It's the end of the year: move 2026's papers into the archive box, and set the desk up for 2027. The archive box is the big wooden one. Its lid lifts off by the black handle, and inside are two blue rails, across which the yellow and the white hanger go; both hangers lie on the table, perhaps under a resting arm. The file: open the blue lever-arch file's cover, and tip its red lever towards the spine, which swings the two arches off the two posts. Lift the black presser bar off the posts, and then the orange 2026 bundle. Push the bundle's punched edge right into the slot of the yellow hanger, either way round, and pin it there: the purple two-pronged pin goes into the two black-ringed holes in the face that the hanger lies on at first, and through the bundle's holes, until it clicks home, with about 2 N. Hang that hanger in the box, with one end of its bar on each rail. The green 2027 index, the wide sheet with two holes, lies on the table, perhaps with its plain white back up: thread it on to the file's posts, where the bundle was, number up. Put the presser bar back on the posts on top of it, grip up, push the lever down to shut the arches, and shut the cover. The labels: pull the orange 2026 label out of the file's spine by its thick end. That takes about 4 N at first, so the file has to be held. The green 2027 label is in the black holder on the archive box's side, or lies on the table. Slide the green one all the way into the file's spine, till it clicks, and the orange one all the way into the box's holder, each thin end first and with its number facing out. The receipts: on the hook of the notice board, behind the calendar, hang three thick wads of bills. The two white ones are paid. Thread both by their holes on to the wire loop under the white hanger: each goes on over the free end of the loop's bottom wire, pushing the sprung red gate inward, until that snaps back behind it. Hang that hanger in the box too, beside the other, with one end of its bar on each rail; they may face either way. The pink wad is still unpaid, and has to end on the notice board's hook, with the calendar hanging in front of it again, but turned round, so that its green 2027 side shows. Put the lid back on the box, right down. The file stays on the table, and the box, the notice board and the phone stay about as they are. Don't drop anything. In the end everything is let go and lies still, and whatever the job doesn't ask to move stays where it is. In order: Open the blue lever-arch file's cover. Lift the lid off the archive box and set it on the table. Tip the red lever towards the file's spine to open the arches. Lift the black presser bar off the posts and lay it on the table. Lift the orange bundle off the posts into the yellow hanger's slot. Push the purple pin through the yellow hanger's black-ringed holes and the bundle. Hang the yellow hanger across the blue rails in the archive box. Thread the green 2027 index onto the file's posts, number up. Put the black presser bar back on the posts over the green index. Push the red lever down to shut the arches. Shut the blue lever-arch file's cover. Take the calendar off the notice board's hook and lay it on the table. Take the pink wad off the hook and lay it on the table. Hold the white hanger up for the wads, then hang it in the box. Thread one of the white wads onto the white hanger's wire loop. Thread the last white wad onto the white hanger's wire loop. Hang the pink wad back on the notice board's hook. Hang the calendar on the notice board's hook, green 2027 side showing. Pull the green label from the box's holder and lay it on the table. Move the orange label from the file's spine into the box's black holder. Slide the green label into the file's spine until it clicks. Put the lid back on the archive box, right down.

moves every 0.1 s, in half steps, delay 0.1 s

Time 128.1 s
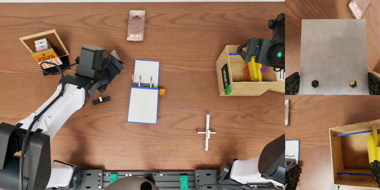C570 R583666344474581552594533496093 L476693344537575555564437544079

R417496500497498542500 L533496473495514467490
R415492502497498544500 L535494469496514465490
R409490501496498548500 L539488470497516459490
R393494497495498556500 L548482467498518453490
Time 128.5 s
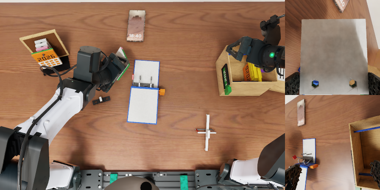C570 R573667344459576551587550495093 L482688343552564556554424537079

R388494494494498562500 L555478464498522451490
R386492491492498563500 L559490459494524450490
R386490489487498565500 L565500452488526451490
R387490487485496566500 L563504452485528453490
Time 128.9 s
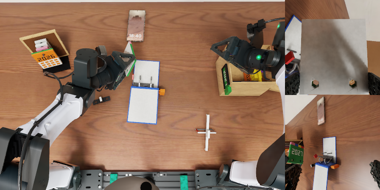C570 R558668345442563552572569496093 L490680343570543557535410525079

R389490484483496566500 L560510453483528455490
R392492480481496566500 L562500457485528453490
R394492476477496563500 L561490463487528453490
R405504476470496560500 L552484470491524456490
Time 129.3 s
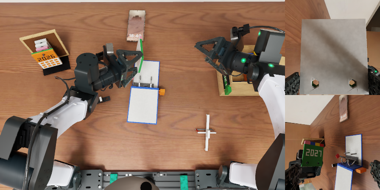C570 R543667346427543553550586499093 L499671342584517552512402513079

R412516479462496557500 L542484477492520460490
R423518485463500551500 L528510478486516475490
R431522491464502547500 L515534480477512490490
R435526491462502544500 L509542481480510501490
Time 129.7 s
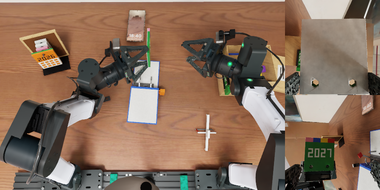C570 R530665345418524552528596500093 L504662341589495546491401507079

R438530494461500542500 L507536481486508502490
R456532497463502530500 L507536483489508504490
R472526508468502519500 L507536483489508504490
R483512517480502509500 L507532485491506505490
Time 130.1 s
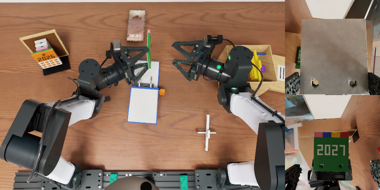C570 R522665344414512549510599492093 L505663340589496545490401511079

R478510521489502504500 L504524490493504503490
R474510522493500503500 L503512494
R476506522 L500506498
R479506519
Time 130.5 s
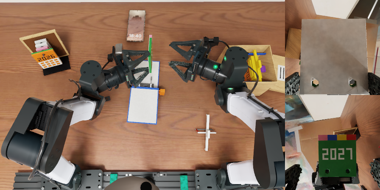C570 R520666344414513549507599487093 L505667339590499543492401515079

R479508515496498499500
R478510513
R476514512496496499500
R478514513496496499500
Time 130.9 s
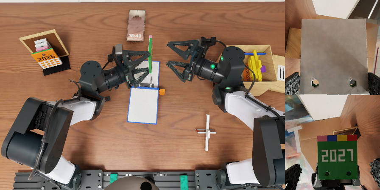C570 R518667345413513548507599486093 L505667339590499543492401515079

R482510513
R486504514
R488502514
R488502514
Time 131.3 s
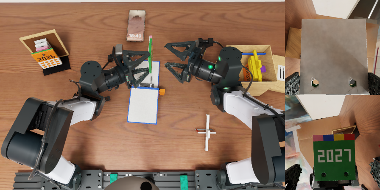C570 R517668344413514547507599485093 L505667339590499543492401515079

R488502514
R489502514
R492502511
R495500507
R497500504
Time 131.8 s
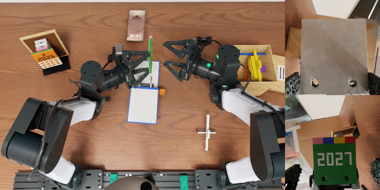C570 R515669346413514547507599485093 L505667339590499543492401515079

hold
hold
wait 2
R491494507502498500500
R482490513
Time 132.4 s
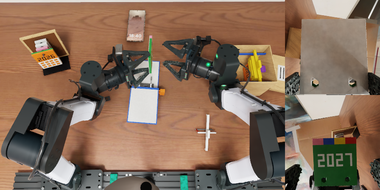C570 R515668346413514547507599485093 L505667339590499543492401515079

R482492511
R484496510
R487504508
R485506508498500502500
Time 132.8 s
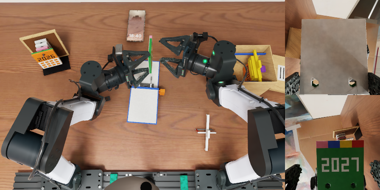C570 R512667348412513546507599486093 L505667339590499543492401515079

R487510506496500501500
R489510506
R489512504496500499500
R491510503
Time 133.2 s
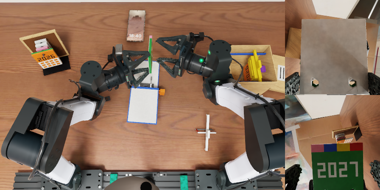C570 R510669349412514545507598484093 L505667339590499543492401515079

R494506501
hold
hold
hold
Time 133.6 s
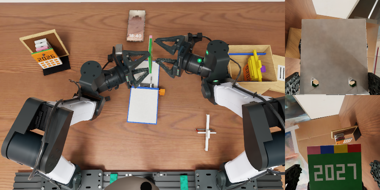C570 R509670349412514545507598483093 L505667339590499543492401515079

hold
R494500501
R489500504
R487500506
R489502506500498500500
R491502507
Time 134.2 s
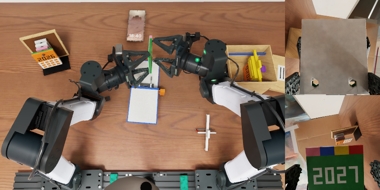C570 R507670350412514544508598483093 L505667339590499543492401515079

R491502507
R493500505
hold
hold
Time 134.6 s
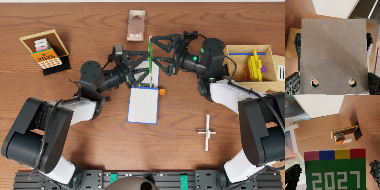C570 R506670351411514544508598484093 L505667339590499543492401515079

hold
hold
R500502500500502500460
R500500500500502500460
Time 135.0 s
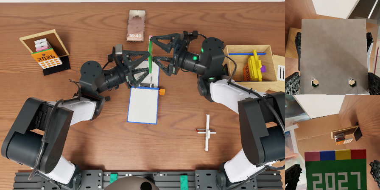C570 R506670351411514544508598484086 L505667339590499543492401515079

R500502498498502500460
R500502498498500500460
R500500498500500500460
hold
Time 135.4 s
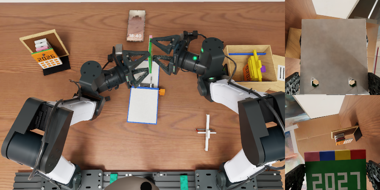C570 R506670351411514544508598484080 L505667339590499543492401515079

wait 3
L500500502500500500515
L500500502500500500515
L500500502500500500513
hold
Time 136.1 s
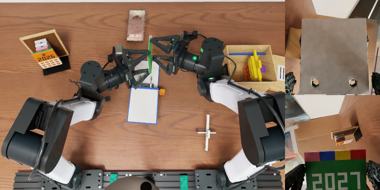C570 R506670351412514545508598483080 L505667339590499543492401515092

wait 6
L482486499504498499500
L462476498507496497500
L457478489506498499500
L454480482506498499500
L444484469
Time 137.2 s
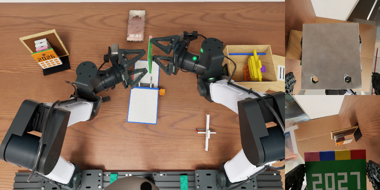C570 R506670351412515545508598483080 L502666339589499545492401514092

L430492460
R500494500503500492490 L440490472504504511460
R498492498507498485490 L462490484504510523460
R497496504511498469490 L476490488509512530460
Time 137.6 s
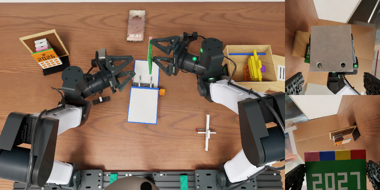C570 R506673350412518544510597479080 L492669335589504546495402519063

R495490515519496461490 L477478494519512532479
R493498527524494453490 L472478499521510532490
R492510533525492449490 L469482503521508534500
R494516534525492447490 L466488507522508538500
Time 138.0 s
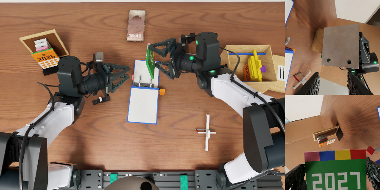C570 R506679349416539539530592473080 L488674333588525540513405529033

R496518536525492445490 L466490509522510540500
R496524536521494445490 L461500514519510544500
R498532536519494444490 L459512516517510547500
R500534536517494444490 L457520515514512551500
